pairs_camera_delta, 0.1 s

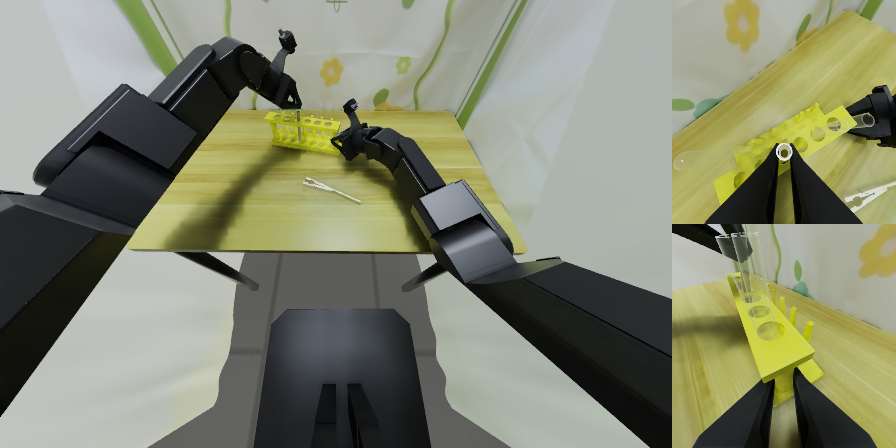R 0 -262 586, -70 -34 63, 66 -65 37, 20. L -109 -335 522, 47 -6 88, 72 60 -35, 12. Base. Camera 426, 1 -49 -87

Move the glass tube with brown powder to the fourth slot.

R: position x=+0 y=+0 z=+0 grip=-4 | L: position x=+3 y=-18 z=-30 rotation rx=+1.2 ry=+0.7 rz=+0.0 grip=-5
